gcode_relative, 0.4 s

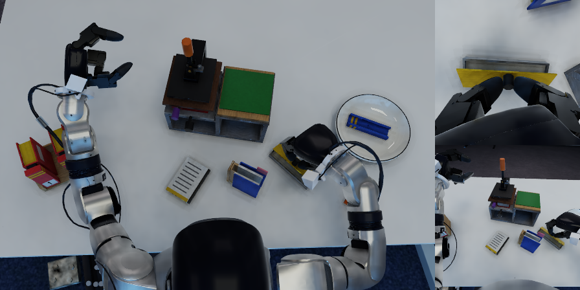R 266 -196 42, -1 12 -99, 66 75 8, 12, tips -12 76 126, -12 96 125, -49 43 59. L 425 175 258, 37 -93 -10, 78 25 58, 41, tips 9 57 127, 10 106 135, 46 40 57. Camera 1 0 849, 36 -1 -93, -2 -100 0

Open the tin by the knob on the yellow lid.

T1 G91 G1 X1.6 Y-3.9 Z2.3 A9.5 B7.2 C-9.9 S3.2
T2 G91 G1 X-10.1 Y4.1 Z-4.1 A9.9 B-11.9 C3.6 S54.4
T2 M100 (thumb) 0.6 -2.2 0.2
T2 M100 (index) 0.5 2.2 0.4
